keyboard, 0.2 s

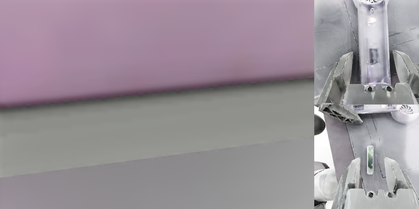R 43 330 477, 71 70 -7, -9 -1 -100, 34. L 169 371 493, -5 72 -69, -100 0 6, 58. Camera 394, 0 54 84, 100 0 0

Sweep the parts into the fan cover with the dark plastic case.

L> d1 r10 w1
